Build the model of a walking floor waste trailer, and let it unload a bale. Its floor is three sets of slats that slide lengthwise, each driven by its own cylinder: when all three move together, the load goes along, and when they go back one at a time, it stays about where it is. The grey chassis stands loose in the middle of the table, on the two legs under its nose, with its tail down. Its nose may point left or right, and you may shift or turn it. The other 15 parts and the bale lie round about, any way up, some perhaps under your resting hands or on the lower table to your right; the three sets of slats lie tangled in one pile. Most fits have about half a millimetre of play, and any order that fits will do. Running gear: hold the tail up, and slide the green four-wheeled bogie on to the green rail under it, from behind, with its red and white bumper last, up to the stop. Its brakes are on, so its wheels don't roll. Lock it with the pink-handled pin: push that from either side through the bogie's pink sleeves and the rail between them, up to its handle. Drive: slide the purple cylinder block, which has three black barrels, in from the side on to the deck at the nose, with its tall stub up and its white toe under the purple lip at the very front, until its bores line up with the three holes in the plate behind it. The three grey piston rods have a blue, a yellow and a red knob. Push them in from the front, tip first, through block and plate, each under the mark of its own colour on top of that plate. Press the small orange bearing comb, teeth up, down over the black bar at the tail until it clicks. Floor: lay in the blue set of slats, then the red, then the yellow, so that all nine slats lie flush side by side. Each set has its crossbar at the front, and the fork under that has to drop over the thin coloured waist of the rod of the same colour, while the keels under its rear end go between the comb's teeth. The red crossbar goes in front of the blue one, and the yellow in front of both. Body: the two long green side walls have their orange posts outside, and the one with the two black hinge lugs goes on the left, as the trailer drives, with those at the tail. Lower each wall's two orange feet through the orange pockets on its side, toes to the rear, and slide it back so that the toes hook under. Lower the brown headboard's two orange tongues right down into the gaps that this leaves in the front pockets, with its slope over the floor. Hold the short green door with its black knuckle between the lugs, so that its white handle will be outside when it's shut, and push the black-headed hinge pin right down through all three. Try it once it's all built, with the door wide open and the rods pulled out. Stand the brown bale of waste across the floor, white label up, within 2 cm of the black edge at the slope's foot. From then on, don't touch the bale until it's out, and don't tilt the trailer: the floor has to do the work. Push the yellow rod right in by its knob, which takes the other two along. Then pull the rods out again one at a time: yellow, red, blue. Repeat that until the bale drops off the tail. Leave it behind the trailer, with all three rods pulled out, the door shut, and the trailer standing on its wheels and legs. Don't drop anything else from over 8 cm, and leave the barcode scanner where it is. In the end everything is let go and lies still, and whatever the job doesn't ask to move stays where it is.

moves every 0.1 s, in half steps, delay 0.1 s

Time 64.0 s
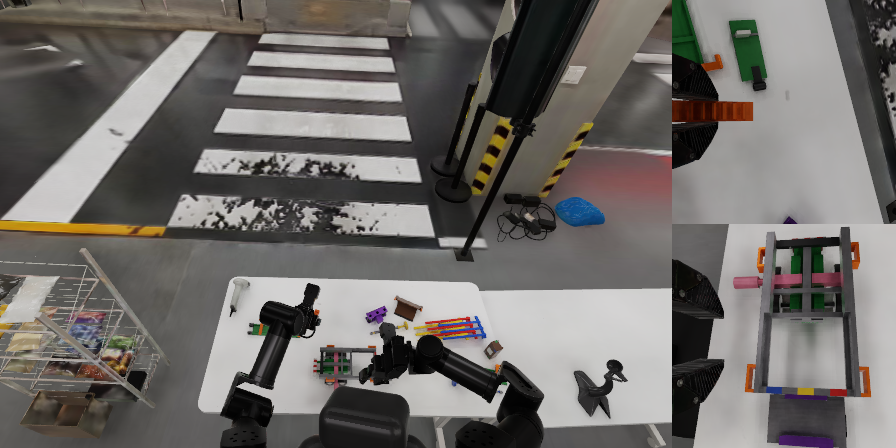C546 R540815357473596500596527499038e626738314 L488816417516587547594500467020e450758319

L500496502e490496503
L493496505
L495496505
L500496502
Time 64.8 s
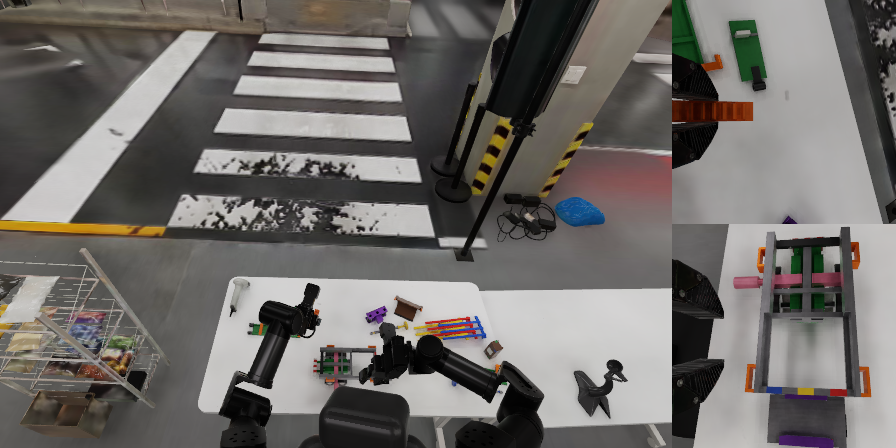C546 R540815357473596500596527499038e626738314 L488816418516586548594500467020e449757319

L510488511508500501490e492500497
L519476520518502502490e483502492
L532468516522502501490e474504487
L543462506524500501490e468502486
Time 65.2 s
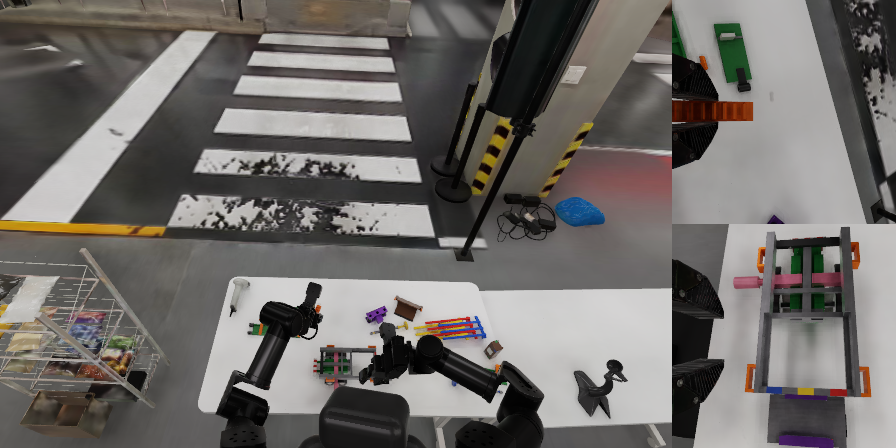C546 R540815357473596500596527499038e626738314 L491812421516582555595503467020e447757319

L550462493524498497490e463502483
L551470471520496495490e459502479
L545484447511490492490e457500478
L536500424501486492490e456500476
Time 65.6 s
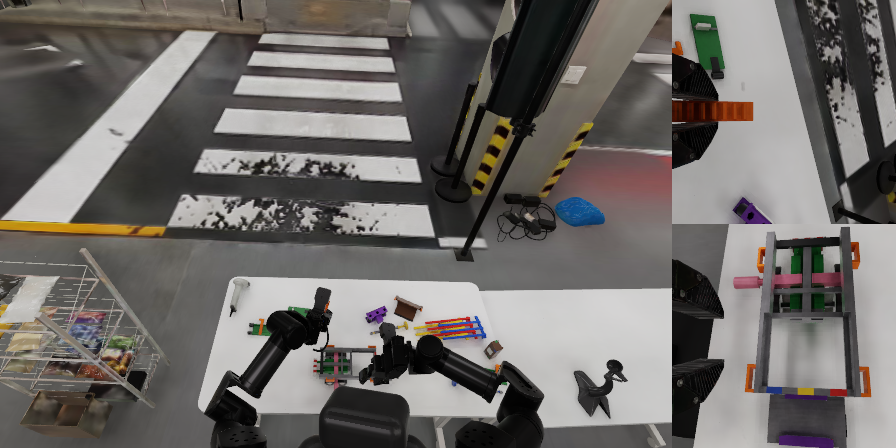C546 R540815357473596500596527499038e626738314 L500803419516572568596505472020e439757315

L522520406493484493490e458498475
L508534392483482496490e458496475
L494546382476480499490e463496477
L484546385474480502490e467496478
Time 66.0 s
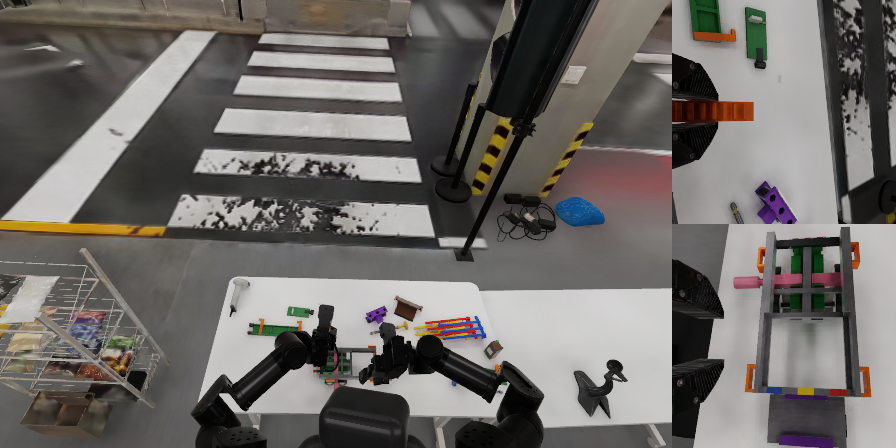C546 R540815357473596500596527499038e626738314 L503807400510576564599499486020e431756311

L480546394474482503490e471496480
L480536416478488505490e478496485
L487524447486494504490e486498490
L495510478e493498495
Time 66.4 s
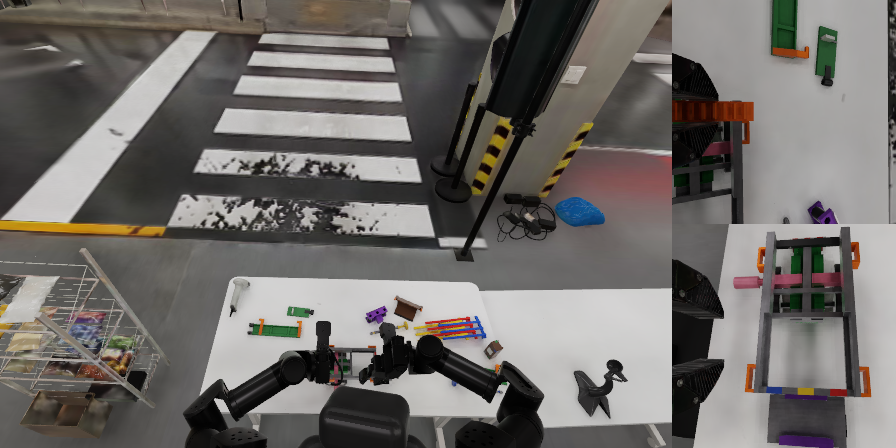C546 R540815357473596500596527499038e626738314 L499815381501586551600500498020e426756307

L499504492
hold
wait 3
L500514500
L500524500
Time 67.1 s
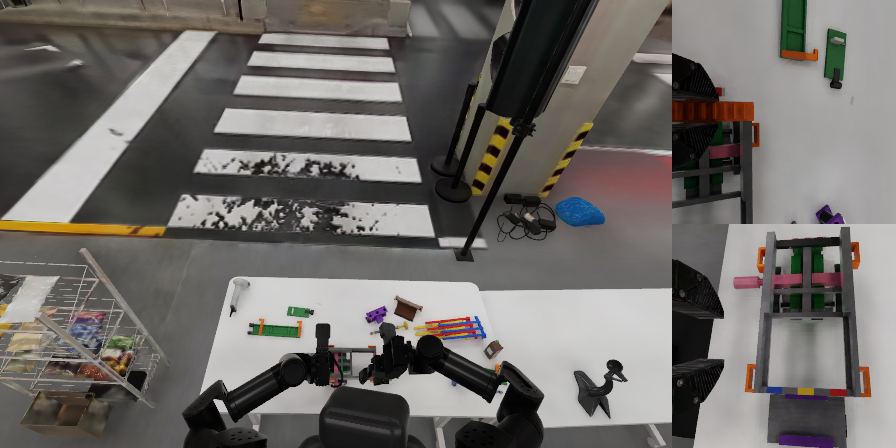C546 R540815357473596500596527499038e626738314 L498816380500586550600500499020e425755307

L502528498
L503520495
L502516498
L502516500
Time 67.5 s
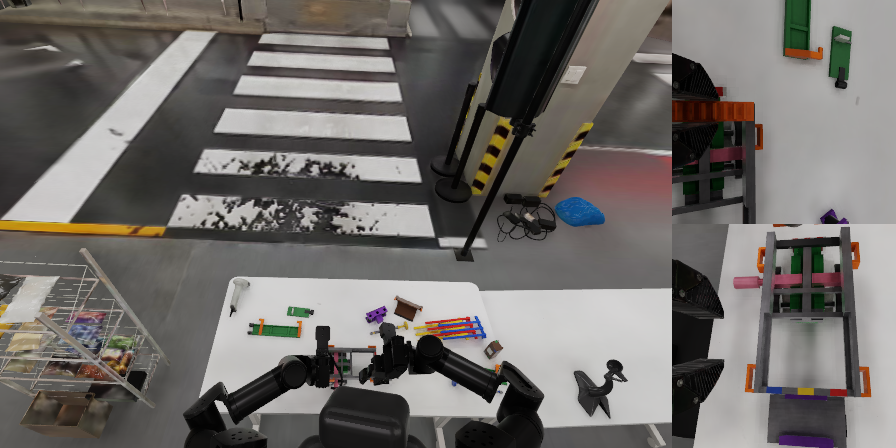C546 R540815357473596500596527499038e626738314 L498820380500586550600501499020e425756306

L502518498
L504518497
L504514497
L504508497
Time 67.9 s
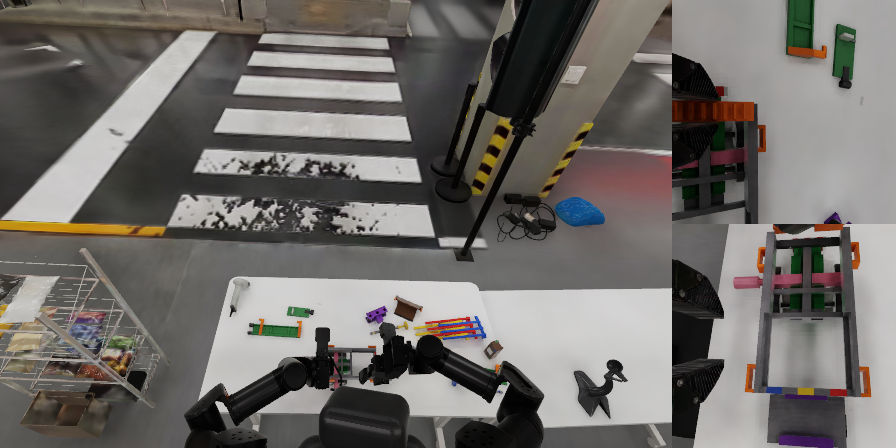C546 R540815357473596500596527499038e626738314 L498823380500586550600501499020e426757306

L504504499
hold
hold
hold
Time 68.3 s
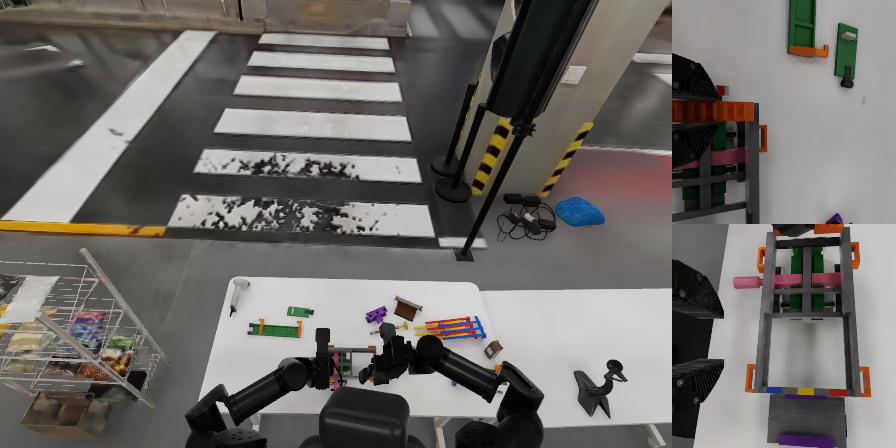C546 R540815357473596500596527499038e626738314 L498824380500587550600501499020e426757306

hold
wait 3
L498506498
L498512498500498500490
L495516497
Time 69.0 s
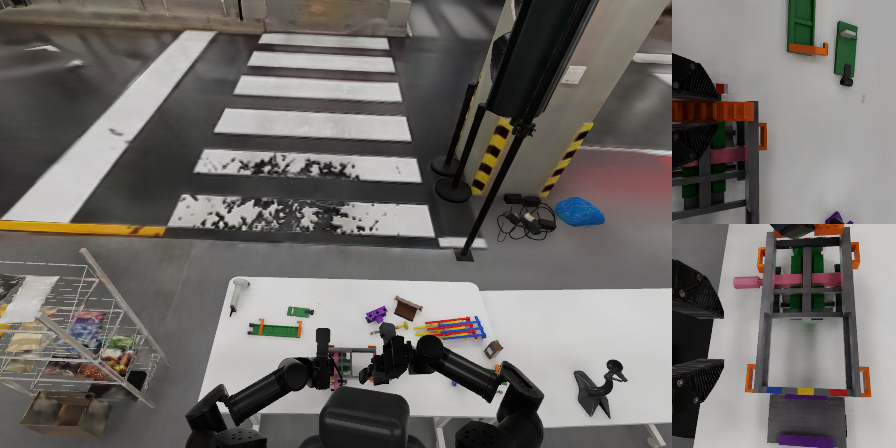C546 R540815357473596500596527499038e626738314 L498824380500586550600501499020e426757306

L498510498
hold
hold
hold
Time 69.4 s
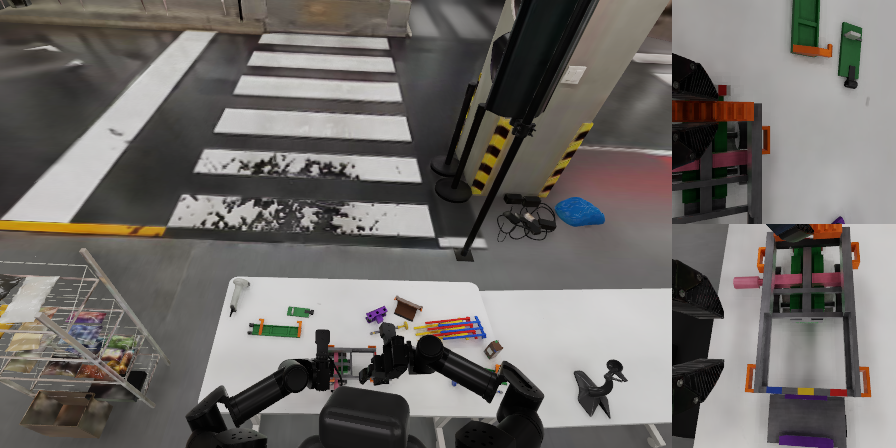C546 R540815357473596500596527499038e626738314 L498826379500587550600501499020e426758305

L500504500
L500510500
L500510498
L500512498
L500514500
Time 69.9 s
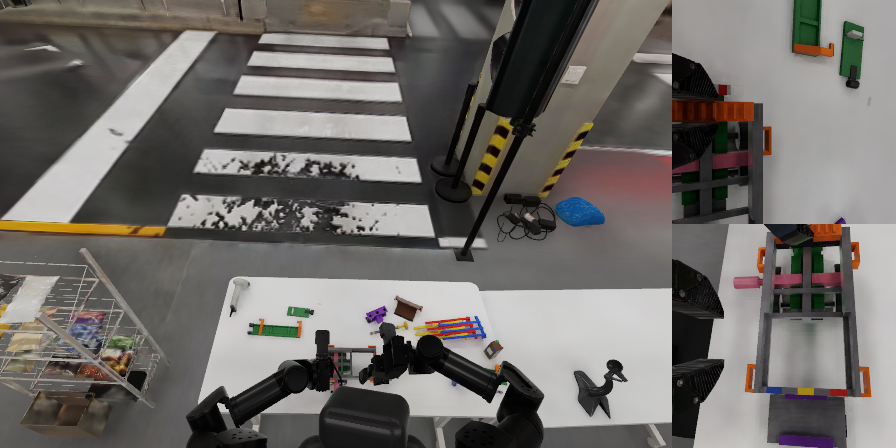C546 R540815357473596500596527499038e626738314 L498827379500586550600501499020e427758305

L500510498
L500512498
L500500500
L500500500
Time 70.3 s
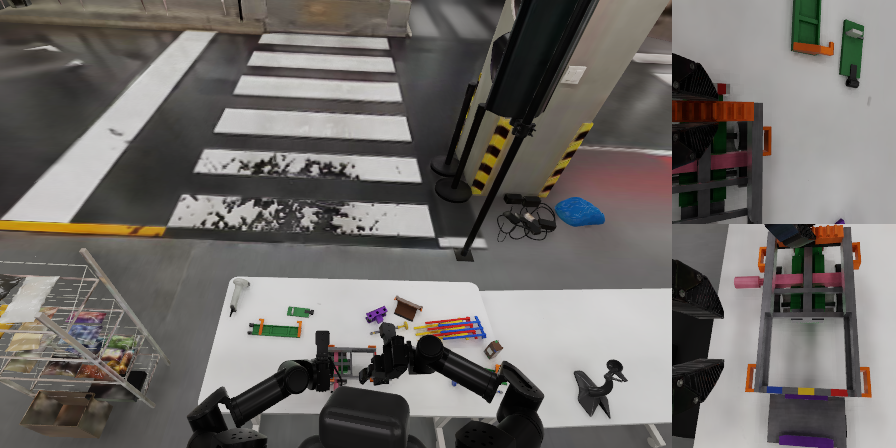C546 R540815357473596500596527499038e626738314 L498828380500586551600500500020e427758305

hold
hold
hold
L500490502
L500482502
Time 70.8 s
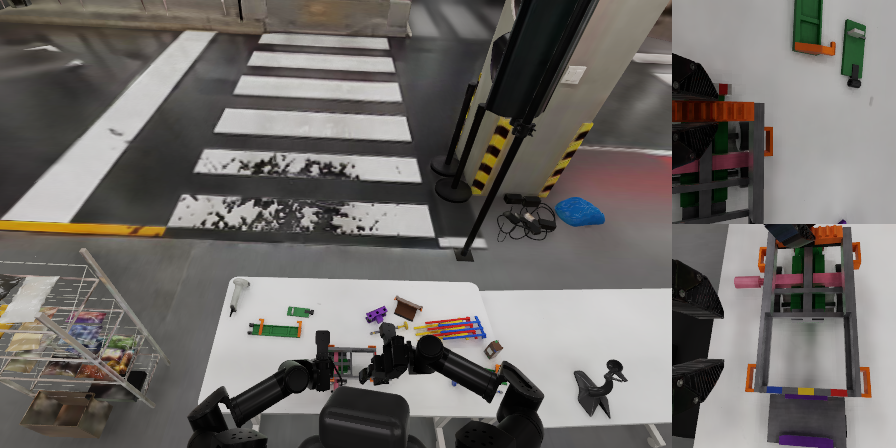C546 R540815357473596500596527499038e626738314 L498828380500587550600501500020e427758305

L500476502
L496476503
L496484503
L496492503
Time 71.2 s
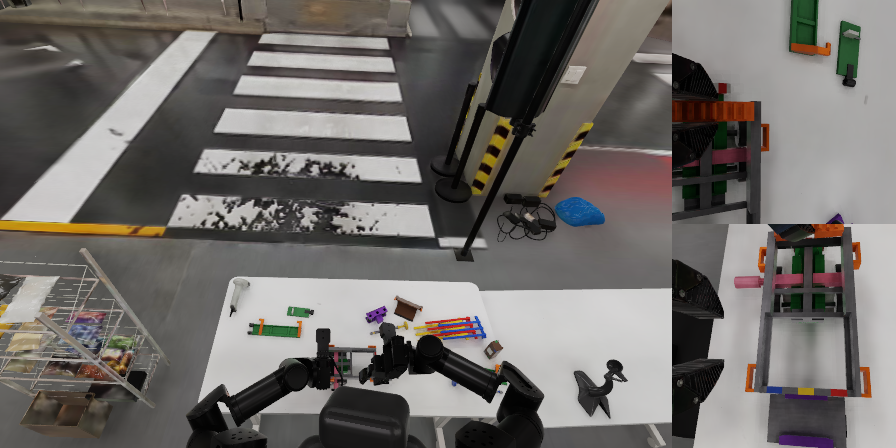C546 R540815357473596500596527499038e626738314 L498824380500587550600500499020e427757306

hold
L496500501
L496500501
L496500501
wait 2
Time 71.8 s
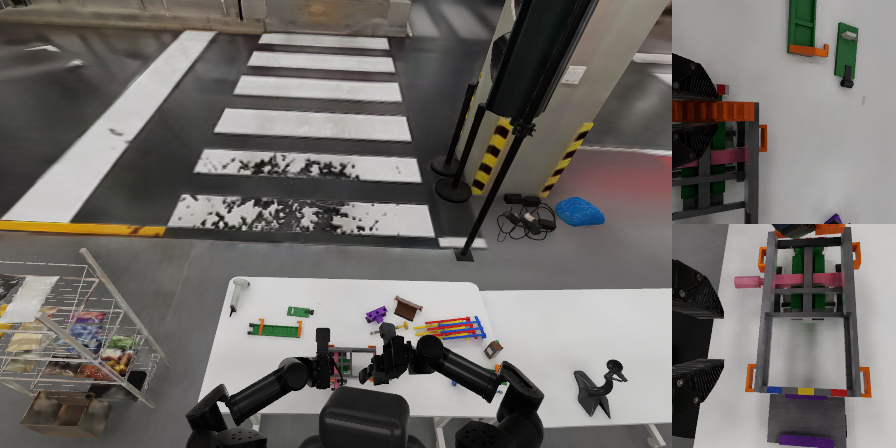C546 R540815357473596500596527499038e626738314 L498824380500587550600500499020e427757306

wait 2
L498506500
L498512500
L498512500
L500510498
L502504498
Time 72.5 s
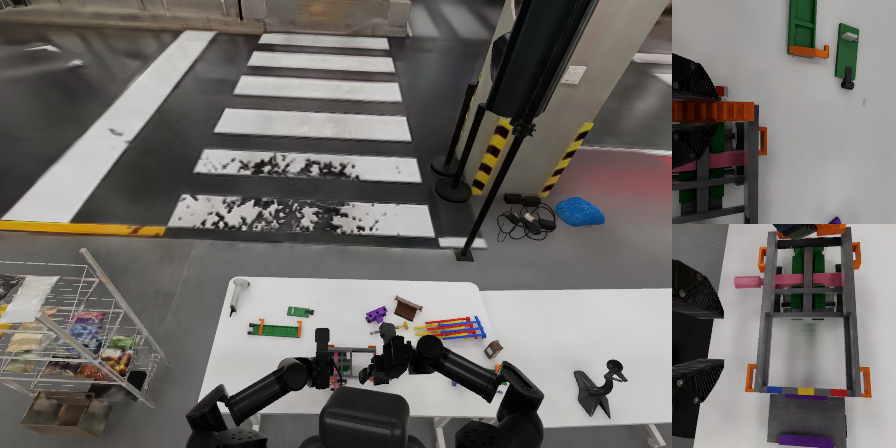C546 R540815357473596500596527499038e626738314 L497825380500586550600501500020e426757306

L502502498
L504502497
L502502498
L502502498
hold
L502502500498502500490
L502502500496502501490
hold
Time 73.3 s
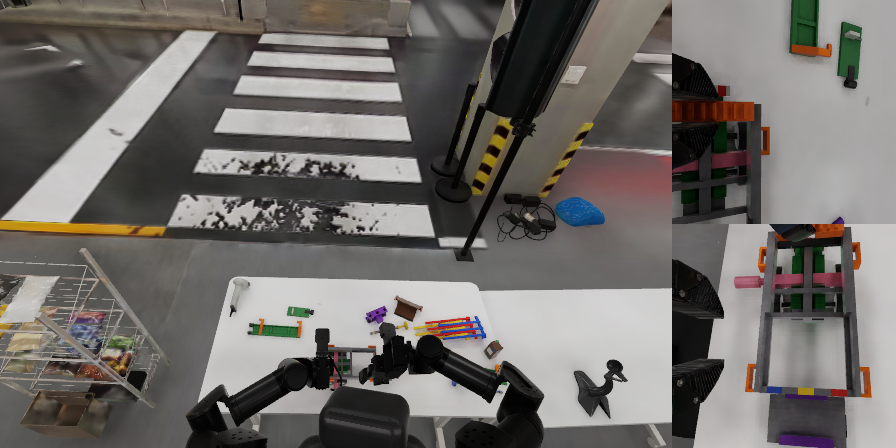C546 R540815357473596500596527499038e626738314 L498826380500587549600501499020e427757306

hold
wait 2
L500504500
L500512500
L502510498
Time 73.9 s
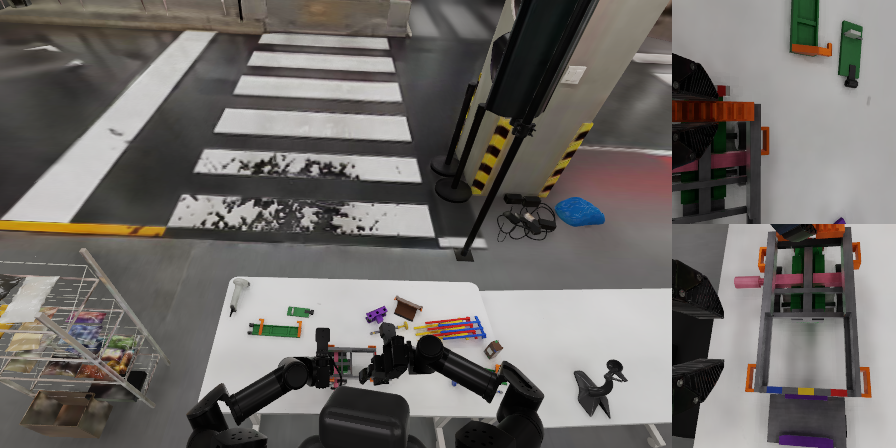C546 R540815357473596500596527499038e626738314 L498826380500587549600501499020e427757306

L501512496
L501518494
L500500500500500500490
L500500500
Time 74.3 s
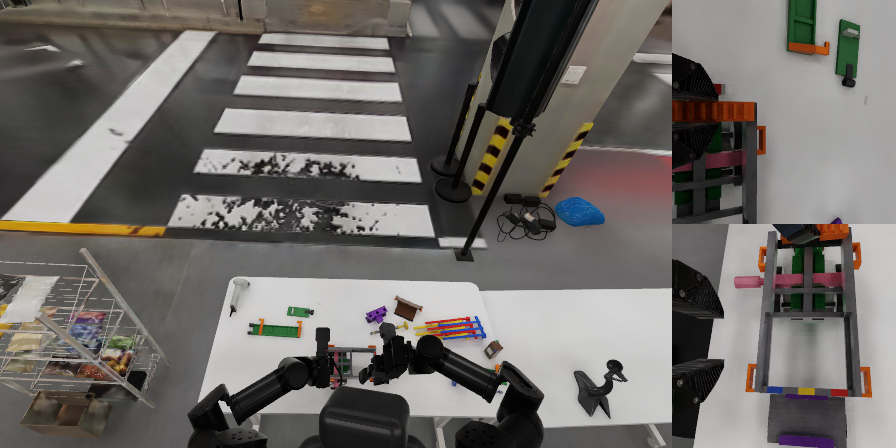C546 R540815357473596500596527499038e626738314 L498827381500587550600501499020e427757306

hold
hold
hold
L502490500
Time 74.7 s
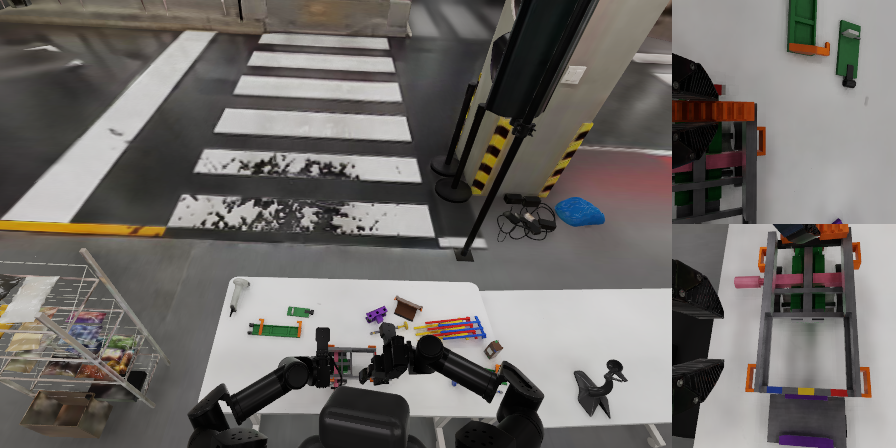C546 R540815357473596500596527499038e626738314 L498827381500587550600501499020e427757307

L500480500
L500482502
L496492503
hold
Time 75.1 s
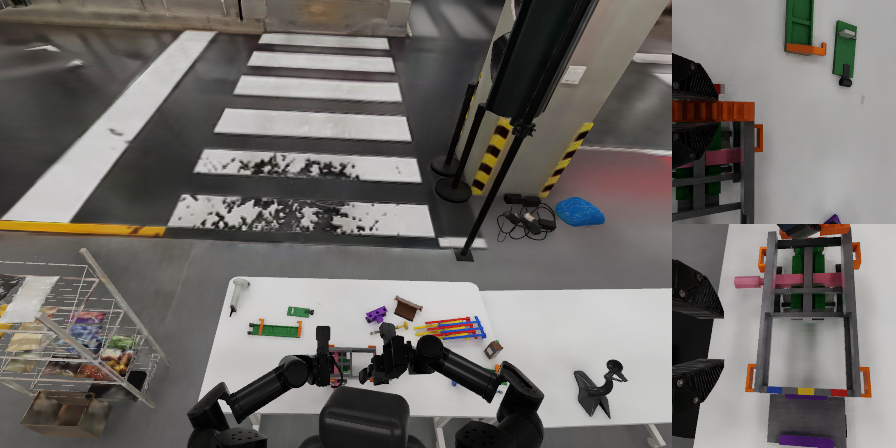C546 R540815357473596500596527499038e626738314 L498824381500587550600501499020e427757307

hold
L497504494496500501490
L497508492492500501490
L495508493492498501490
L497506494492498499490
